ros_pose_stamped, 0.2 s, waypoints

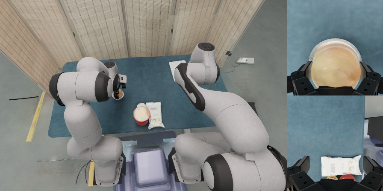R 332 -243 324, 1 1 -100, -100 0 -1, 85. L 468 213 70, 0 0 -100, -100 -3 0, 71. Camera -181 20 1123, 51 0 -86, -3 -100 -1
right_pose: {position: {x: 0.3316, y: -0.2427, z: 0.3235}, orientation: {x: -0.708, y: 0.706, z: 0.000, w: 0.010}}
right_gripper: {position: 0.0849}
left_pose: {position: {x: 0.4684, y: 0.2132, z: 0.0700}, orientation: {x: 0.717, y: -0.697, z: 0.001, w: 0.002}}
left_gripper: {position: 0.0712}

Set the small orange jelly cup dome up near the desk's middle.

left_pose: {position: {x: 0.4906, y: 0.1850, z: 0.0691}, orientation: {x: 0.717, y: -0.697, z: 0.000, w: 0.003}}
left_gripper: {position: 0.0399}
